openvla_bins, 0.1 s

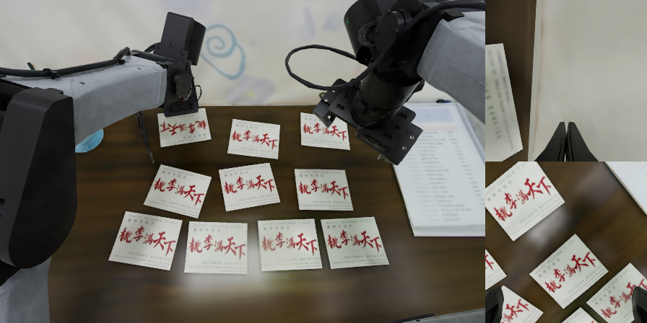R 190 -42 508, 11 33 94, 76 58 -29, 98. L -137 -153 655, -15 -17 97, -16 -97 -20, 3. Camera 554, 5 -50 -87

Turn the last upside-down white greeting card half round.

128 128 128 128 128 127 255 128 132 132 127 128 128 6
